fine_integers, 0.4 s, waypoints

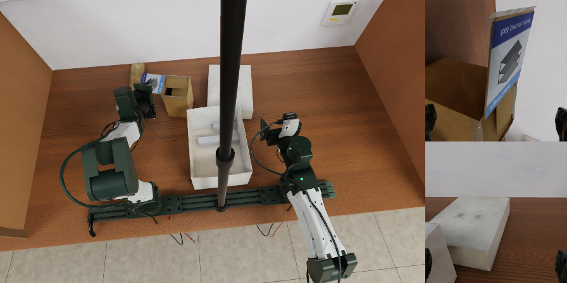R 240 -217 188, 99 12 -8, 11 -99 -5, 93. L 407 237 178, 88 -24 -41, 40 -9 91, 93. Camera -190 34 890, 46 -3 -89, -9 -100 -2
23953,-21749,18806,-22251,-731,-20462,9340,40697,23654,17795,16503,12876,8051,9288

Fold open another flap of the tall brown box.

23954,-21749,18816,-22247,-729,-20465,9340,43375,19901,23295,17546,14235,7831,9340
